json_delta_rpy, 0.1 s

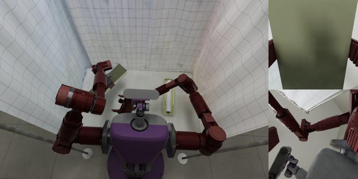R 199 133 374, -31 54 78, -74 37 -55, 91. L 423 244 235, 27 -5 -96, -64 -76 -14, 85. Camera -141 20 1235, 46 2 -89, 5 -100 1

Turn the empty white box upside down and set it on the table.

{"right": {"position": {"x": 1.1, "y": -0.4, "z": -0.2}}, "left": {"position": {"x": 8.1, "y": 4.8, "z": -27.1}, "rotation": {"roll": -0.8, "pitch": 2.3, "yaw": 6.4}, "grip": 0.47}}
